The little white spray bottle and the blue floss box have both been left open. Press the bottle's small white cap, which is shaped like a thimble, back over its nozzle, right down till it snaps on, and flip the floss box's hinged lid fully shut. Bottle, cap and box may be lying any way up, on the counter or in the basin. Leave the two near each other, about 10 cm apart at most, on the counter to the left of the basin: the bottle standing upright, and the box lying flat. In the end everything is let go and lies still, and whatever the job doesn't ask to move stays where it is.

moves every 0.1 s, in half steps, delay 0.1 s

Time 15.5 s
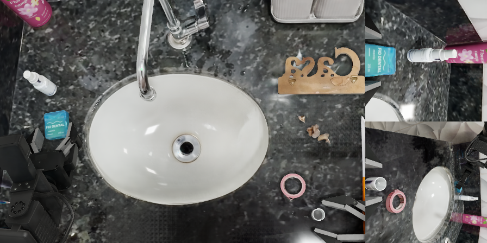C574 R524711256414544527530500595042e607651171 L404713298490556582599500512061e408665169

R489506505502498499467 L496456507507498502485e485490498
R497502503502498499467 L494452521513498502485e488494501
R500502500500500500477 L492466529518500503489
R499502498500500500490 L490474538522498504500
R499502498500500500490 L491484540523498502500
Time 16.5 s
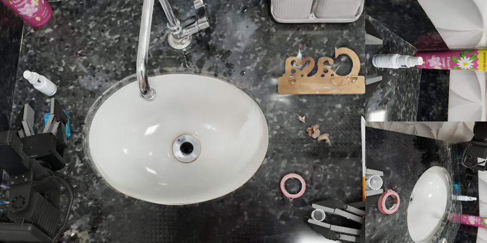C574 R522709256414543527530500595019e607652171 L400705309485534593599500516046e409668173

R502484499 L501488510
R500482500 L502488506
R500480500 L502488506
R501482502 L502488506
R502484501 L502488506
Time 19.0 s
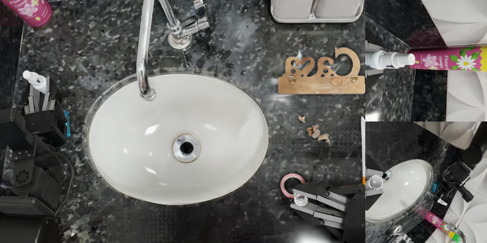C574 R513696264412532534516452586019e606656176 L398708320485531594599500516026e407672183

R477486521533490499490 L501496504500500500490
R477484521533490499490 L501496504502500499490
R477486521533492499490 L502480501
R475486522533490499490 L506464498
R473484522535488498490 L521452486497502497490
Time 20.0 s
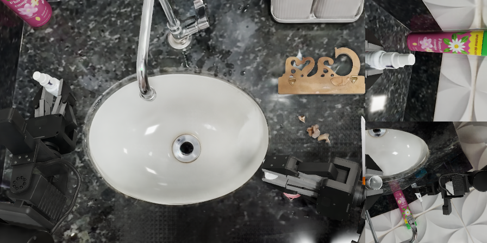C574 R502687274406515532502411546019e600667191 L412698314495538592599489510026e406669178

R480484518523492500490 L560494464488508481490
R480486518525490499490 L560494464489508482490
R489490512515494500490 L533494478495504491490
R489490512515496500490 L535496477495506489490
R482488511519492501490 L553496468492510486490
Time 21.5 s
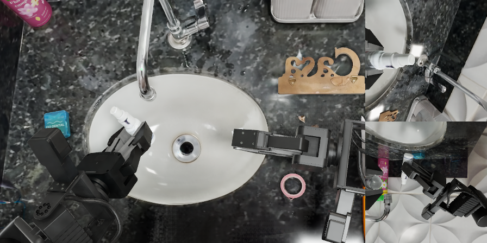C574 R491678284402502518497400495019e592673212 L452694291536554576588454490026e406664171

R486490510515494500490 L537490485494510493490
R482488509519490501490 L557488475490512488490
R479482514523488500490 L565482473490514486490
R480484516523488500490 L567482474485512486490
R480484516523490502490 L567480479485510486490
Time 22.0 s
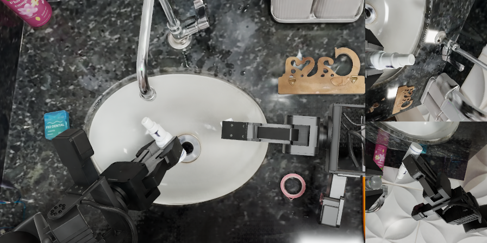C574 R487674287401500510498402478019e590674221 L466692284550557565582444487026e406666174

R480484516523490502490 L567478480487510485490
R486490508513492500490 L538488489493506492490
R486490508513492500490 L540486488493506492490
R482488511519490501490 L556484479486508487490
R481484512521490500490 L563482480485510486490e506518534
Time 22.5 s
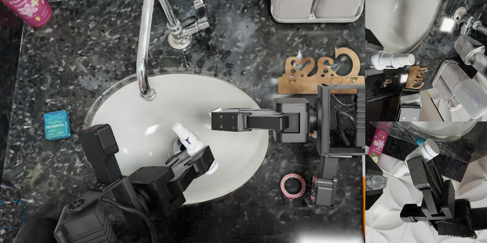C574 R484671290400497502502408462019e587672229 L479688279560558555575434488026e408671180

R486490508513494500490 L541488490491506492490
R486490508515492500490 L531488493494506493490
R482490511519490501490 L534486494493506492490
R482486511517492501490 L530488497494504493490
R484490509513494500490 L524488497496502495490
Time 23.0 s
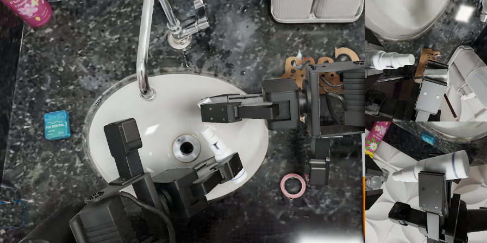C574 R480668293400497494506415448019e584670236 L490685276568557546568428490026e409674186

R491496505508496500490 L515492500
R494500502 L506492507
L503490510499502498490
L503492510
L500494513
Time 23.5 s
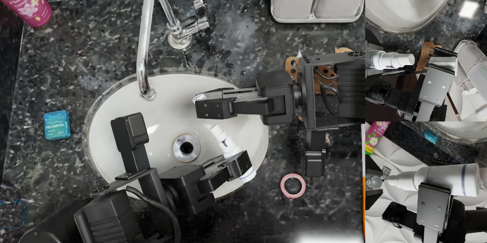C574 R479667294400497492507418444019e584669239 L493683276570556544566426490026e410676190

L500492513
L500490515
L500492508
L499496504
hold
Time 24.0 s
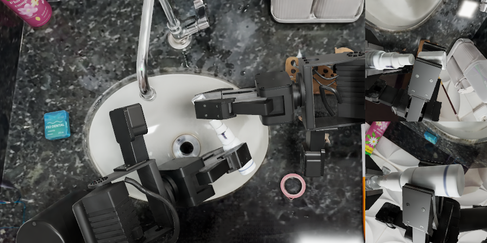C574 R479667294400497492507418444019e583669239 L493681278570556544566426490026e410677193

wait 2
R502502499
R503502497
R507504496
R508506493
R508508493
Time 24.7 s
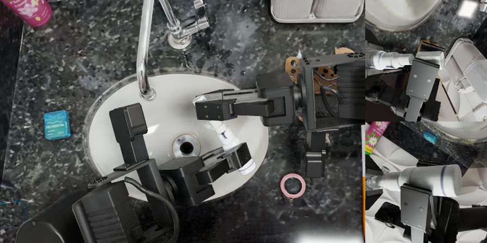C574 R479667293400497492507418444019e584669239 L493681279570556544566426490026e410677193

R507508494
R506508492
R508506491
R509508489
R509508487
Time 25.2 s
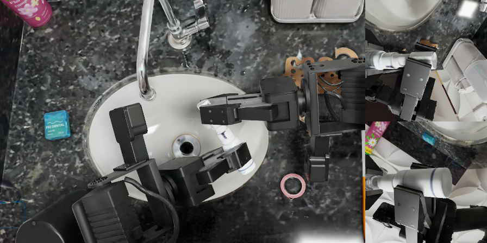C574 R481669292400497492507418444019e585670237 L493681279570556544566426490026e410677193

R507506490
R507506490
R507506488
R507504488
R504502493
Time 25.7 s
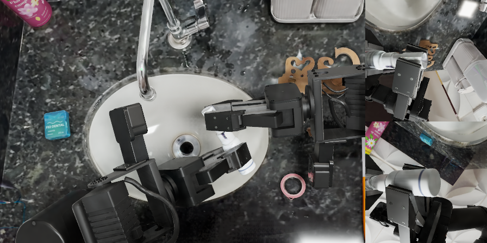C574 R482670290400497492507418444019e587670235 L493681279570556544566426490026e410677193

R503500495
hold
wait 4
R499498498501500502514
R500498500500500500511
R500500500500500500508
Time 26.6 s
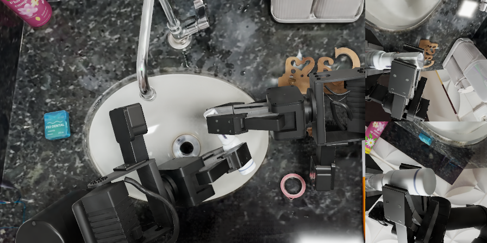C574 R482670289400497492507418444025e587670234 L493681279570556544566426490026e410677193

R501502504
R501502504
R501502504
R498500507
R495496510
R493494506
R493494506
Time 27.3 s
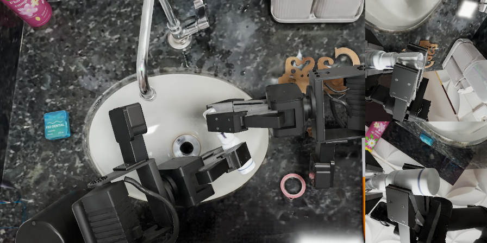C574 R482670290400497492507418444029e587670235 L492681279570556544566426490026e410677193

R492494509
R493494504
R496496499498498501480
R497500497498498501480
R498500499500500500486
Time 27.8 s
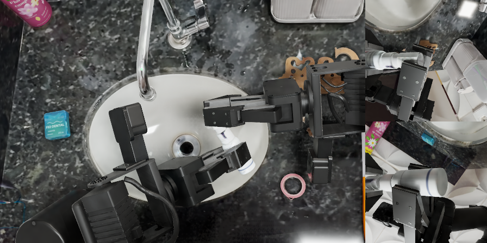C574 R481669292400497492507417444021e586669236 L492681279570556544566426490026e410677193

R497500497500500500490
R497500497500500500490
R497500497500500500490
R500502494
R505504488
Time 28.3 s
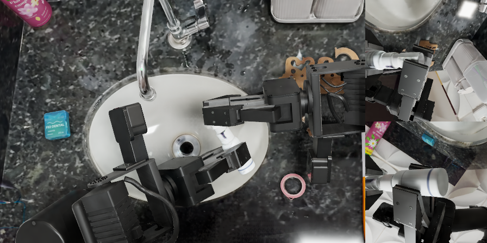C574 R481669292400497493506418444019e586670236 L492681279569557544567426490026e410677193

R505506488
R504506486
R506508486
R504508486
R504508486
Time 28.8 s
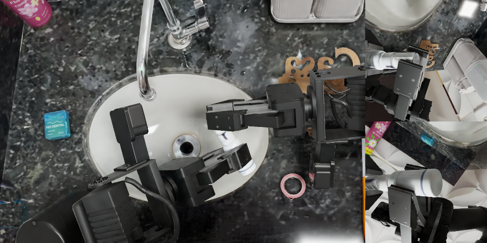C574 R483670290400497493507418443019e588670234 L493681278570557544566426490026e410677193

R506510484
R506510484
R504510486 L497498505
R503510489 L496498507
R501510489 L496498507
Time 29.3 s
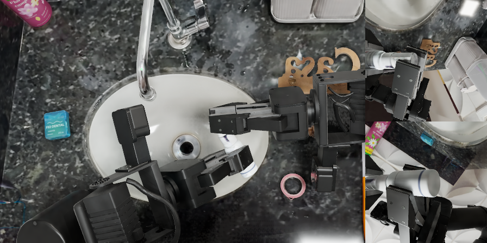C574 R483670289400496493507418443019e588670233 L493681277570557543566426489026e410677193

R501510489 L494498508
R501510489 L494498508
R501510489 L494498508
R501510489 L494498508
R501510489 L494498508
R497504497 L495498510
R492500502 L495498510
R492500502498498499527 L494498508
R496502499498498501527 L497498505
R500502500500498500521
R501500502500500500506
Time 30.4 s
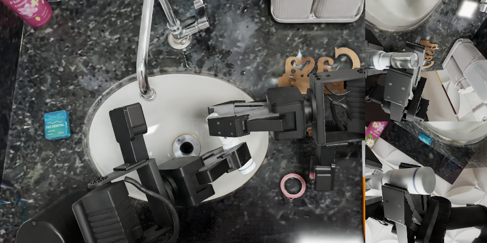C574 R483671289400497492507417444042e588670234 L493681279570556544566426490026e410677193

hold
hold
hold
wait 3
R522500504 L489510491501498502490
R545500506 L480520481
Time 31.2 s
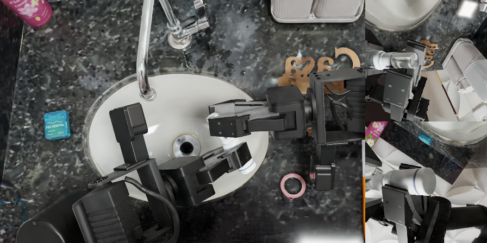C574 R483670289400496492508417444045e588670234 L492681279569556545566426490026e410676192

R550502508 L458534485507490502490
R543502506 L441544498512482505490
R539502505 L437546498511480503490
R540504507 L436538502512480505490
R539504505 L431536507511480509490e494458437
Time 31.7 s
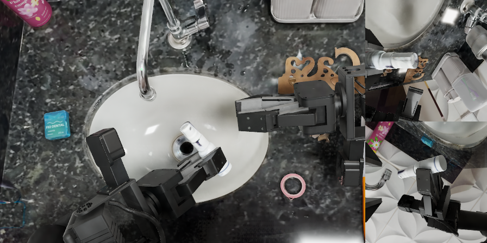C574 R493670290400496492508417444045e594667233 L481689279562552559570429489026e411670175

R539504505 L434530511511482509490e485458450
R524504503 L435524513510484512490
R509504504 L433518520508484514490
L431514526511484516490
L459508516507490508490e484486494
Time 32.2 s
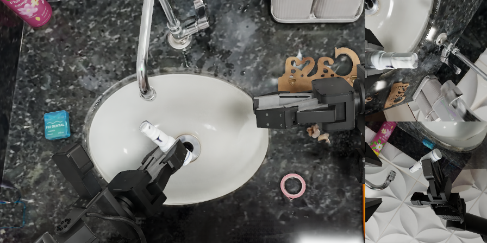C574 R499670291400496492508417444045e597665232 L464694284546550573578438493026e411663166

L459506516505490509490e480490502
L445506524506488515490
L432506532509486516490
L455504524507490510490
L455502524508490512490
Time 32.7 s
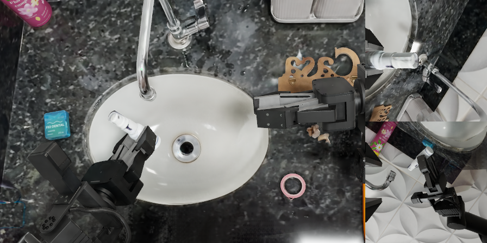C574 R499670291400496492508417444045e597664232 L451695291533549581585447498026e408662165

L442502531509486516490
L433502536511484516490
L453500524507490510490e488500510
L455500524507490510490e486500510
L441502532509488516490
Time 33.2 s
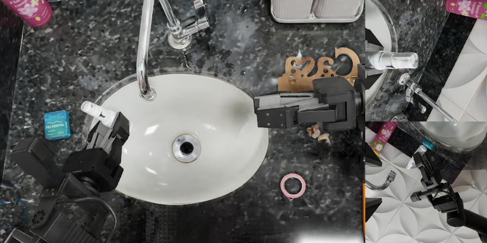C574 R499670292400496492507417444045e597664232 L438695298518545587590458504026e408663167

L433504536509486516490
L455500524507490510490
L453500524508490512490
L441502532509488516490
L433504536511486518490
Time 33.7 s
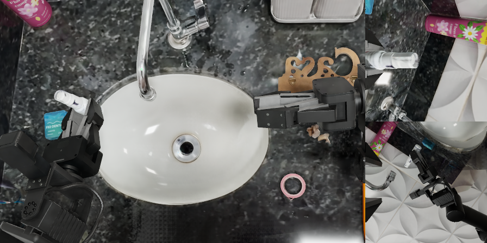C574 R499670291400496492507417444045e597664232 L424695305503540592595469510026e407665170

L457500525507490510490
L461510524504496513490
L446514530506496521490
L443516533504494522490
L453520530502498522490
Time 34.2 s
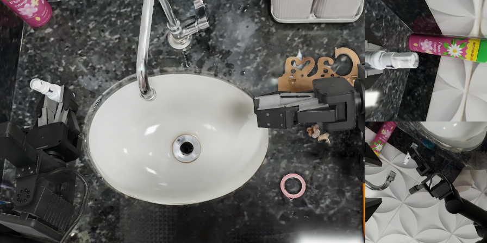C574 R499670291400496492507417444045e597664232 L411697312490533594597484516026e406667175

L458520529502500522490
L465522523501500518490
L474516518501502512490
L482518511500502506490
L490520507
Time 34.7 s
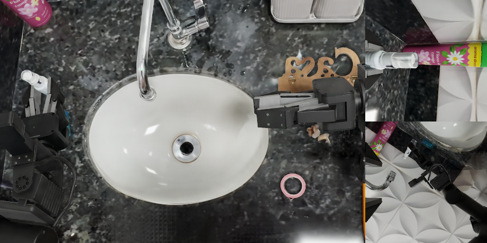C574 R499671291400496492507417444045e597664232 L402702317485530594599499516026e404669181

L493518506501500502490
L495516504
L497516503
L497516503
L497514503
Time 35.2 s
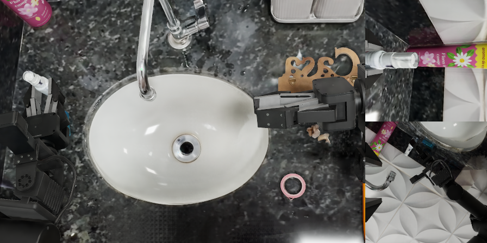C574 R499671291400496492507417444045e597664232 L400706318485530594599500516026e404670182

L498514501
L498508501
L500504500
L500504500
L500504500
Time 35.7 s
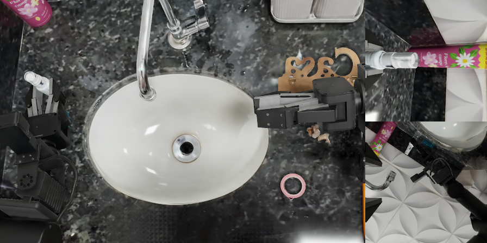C574 R499671291400496492507417444045e597664232 L400708319485529594599500516026e404670183

L499504498
L498504499
L498504499
L498504499
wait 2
L498502499498500501530
L500502500498500501530
L500498500501500502523
L501496502502500501506
hold
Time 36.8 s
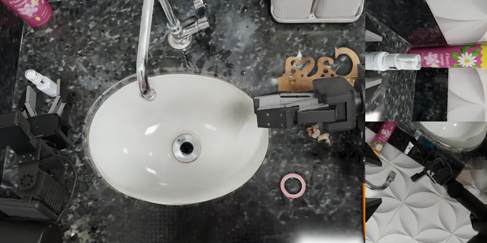C574 R499671291400497492507417444045e597664232 L400708319485530594599500516055e404670182

hold
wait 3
L505486474
L509474445
L504484451
L503488451
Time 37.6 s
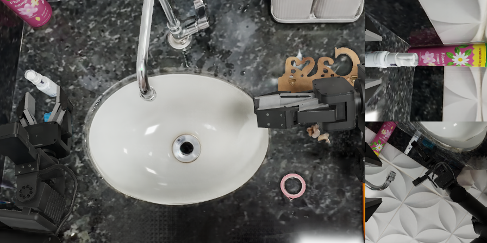C574 R499671291400497492507417444045e597664232 L402705313485529595599500515055e404667177

L504480449
L504482449
L501494468
L499494475
L499490475
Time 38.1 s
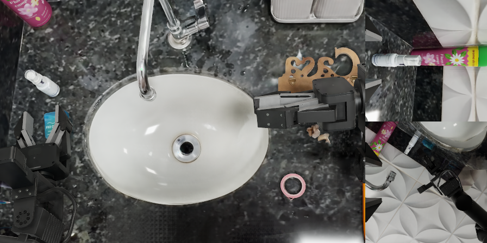C574 R499671291400497492507417444045e597664232 L403701304485529594599500515055e405662168

L501490475
L500494479
L499494482
L499494484
L499494484
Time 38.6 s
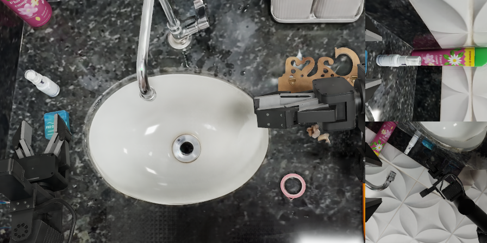C574 R499671291400497492507417444045e597664232 L404699299485529594599500515055e405659164

L499494484
L498496486
L498498492
L497498497
hold
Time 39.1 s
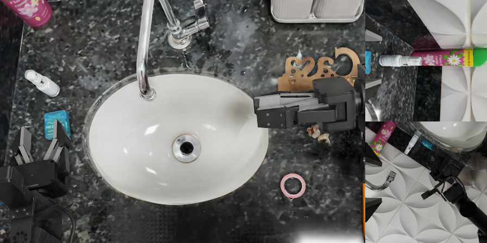C574 R499671291400497492507417444045e597664232 L404698297485529594599500515055e406657162

hold
hold
hold
hold
hold
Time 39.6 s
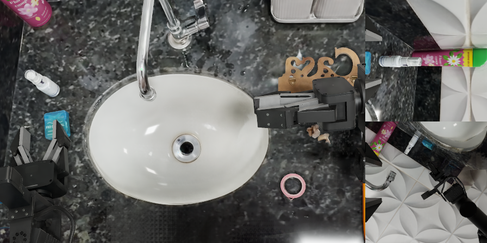C574 R499671291400497492507417444045e597664232 L404698296485529594599501516055e406657162

hold
hold
hold
hold
hold
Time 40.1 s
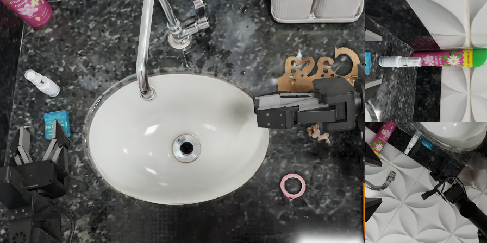C574 R499671291400497492507417444045e597664232 L404698296485529594599501516055e406657162

hold
hold
hold
hold
hold
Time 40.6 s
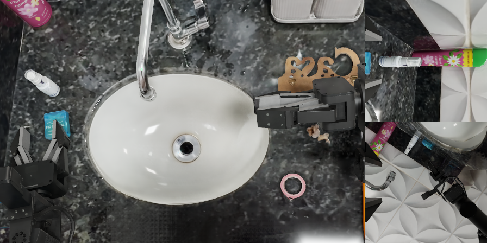C574 R499671291400497492507417444045e597664232 L404698296485529594599501516055e406657162

done
